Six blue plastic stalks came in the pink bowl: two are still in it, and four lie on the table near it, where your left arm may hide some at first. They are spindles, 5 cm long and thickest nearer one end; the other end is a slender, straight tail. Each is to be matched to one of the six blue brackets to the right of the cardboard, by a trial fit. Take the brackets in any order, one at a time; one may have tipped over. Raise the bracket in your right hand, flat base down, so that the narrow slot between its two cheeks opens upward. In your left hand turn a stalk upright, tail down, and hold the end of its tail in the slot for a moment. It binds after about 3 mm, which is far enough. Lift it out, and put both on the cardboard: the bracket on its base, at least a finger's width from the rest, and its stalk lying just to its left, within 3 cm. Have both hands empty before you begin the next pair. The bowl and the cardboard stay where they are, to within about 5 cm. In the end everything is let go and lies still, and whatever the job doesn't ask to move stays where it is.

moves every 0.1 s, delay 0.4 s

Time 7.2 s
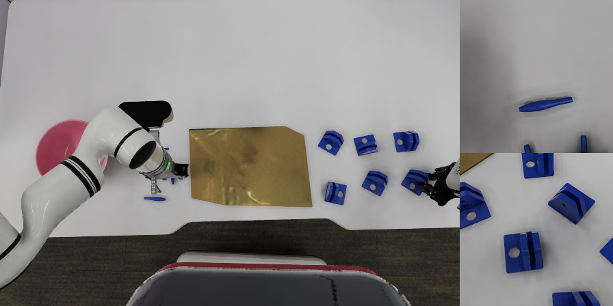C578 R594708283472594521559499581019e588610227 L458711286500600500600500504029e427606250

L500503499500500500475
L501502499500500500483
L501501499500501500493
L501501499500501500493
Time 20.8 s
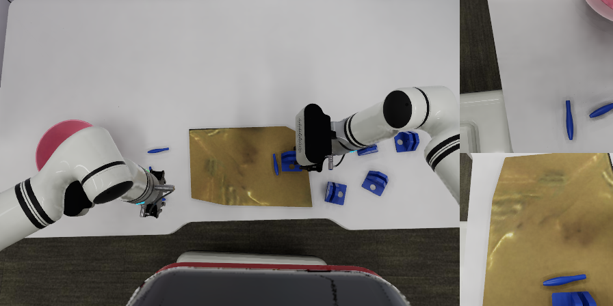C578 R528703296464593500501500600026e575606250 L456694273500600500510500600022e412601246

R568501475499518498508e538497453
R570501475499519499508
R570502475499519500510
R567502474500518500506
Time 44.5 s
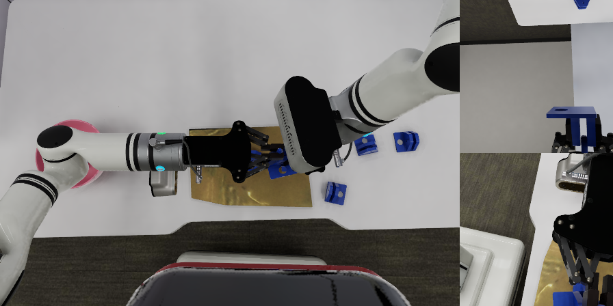C578 R516649285465593492477500597019e588584266 L514638284600500500500500600008e423608242

hold
hold
hold
hold
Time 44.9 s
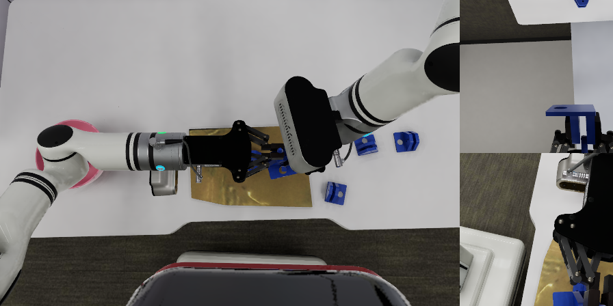C578 R516649285465593492477500597019e588584266 L514638284600500499501500600008e422608242

hold
hold
hold
hold
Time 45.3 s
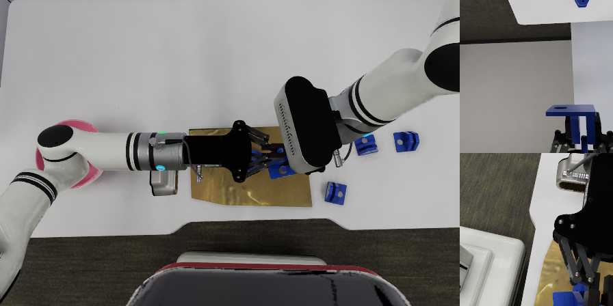C578 R516649285465593492477500597019e588584266 L514638284600500499501500600008e422608242

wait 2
L500495500
L500490500
L499490499
L498494499501500501493
R501504501 L492498501504503507493
R502508502500501500490 L487500503507506513493
R505517505500503500490 L477504507515511521494
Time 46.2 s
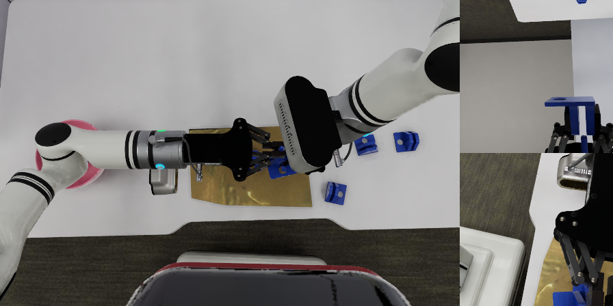C578 R516649285465593492477500597019e588584266 L514635285600500499501500600008e420607242

R505523507500504500490 L471508507521516527494
R507529509499506500490 L465522511526520530494
R506531510499506501490 L462536511528523531493
R506533510499506500490 L461554511528526530493
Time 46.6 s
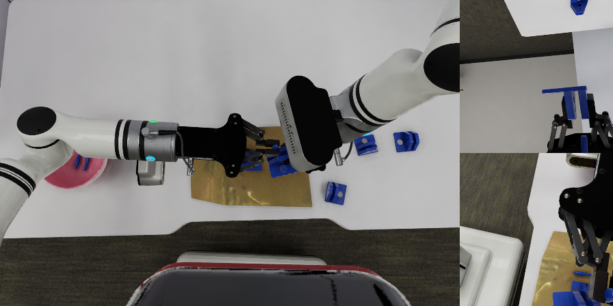C578 R517651286465593493478500598019e589585265 L511635285599513493508493599008e415603244

R505533509500506500490 L463564512528528529493
R502533509500506501490 L464571511526530529493
R501533509499506501490 L467572512526532529494
R499533509499506500490 L468573511525533529493
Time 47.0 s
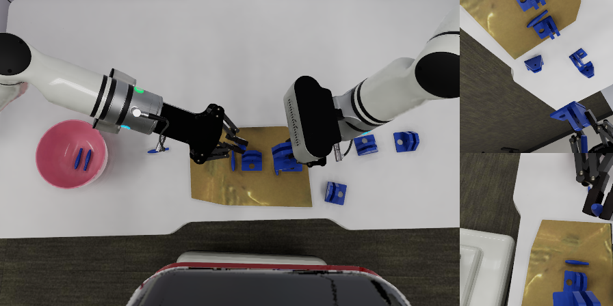C578 R520662291465593495485500599019e589589262 L497647288580556479543469584008e409589258

R498532509500505500490 L471572511524534528494
R497528507500504500490 L479565509519528524493e540522500
R498525506499504500490 L486559507515523519494e543527493
R497516503 L494546500508514512494
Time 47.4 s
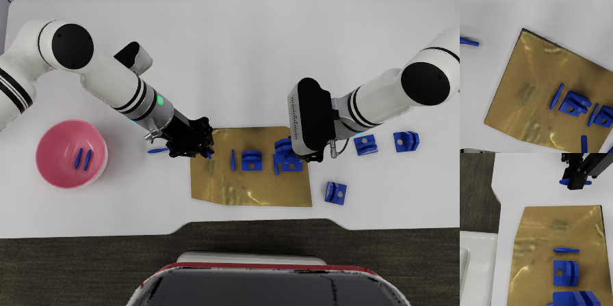C578 R522675296464593498494500600019e587594259 L480677292539590481586472542008e419585267

R496508502500502501490 L501533497503507505493
R496503501 L504520499501503501493
R499502499 L503514497
L504507498
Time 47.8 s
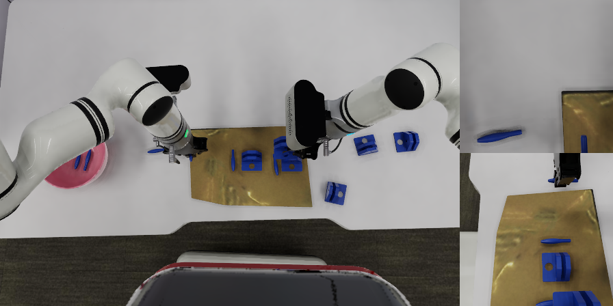C578 R522686299465594500500500600019e583597258 L469702297503600498600497504008e433592268

L504504498
L503501499500499500514
L503500499500499499510
L503500499500500499507
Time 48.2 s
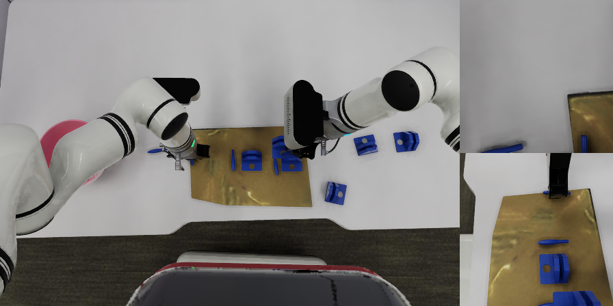C578 R521687300464593501501500600019e582598258 L469710297500600500600500499008e440596265

hold
hold
hold
L501497499
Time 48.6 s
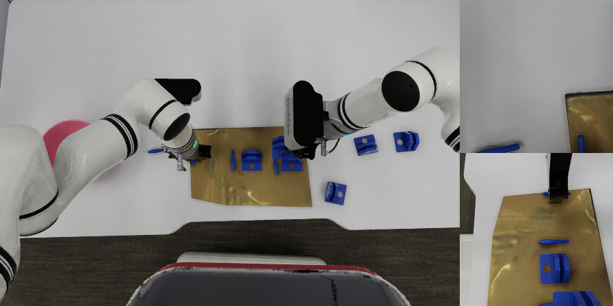C578 R521687299464593501501500600019e582598258 L470711297500600500600500500017e441596265

L501494499
L498482500500501500500
L495472500500502501500
R497500500 L486467503501510501500
R494500500 L479467504501518501500
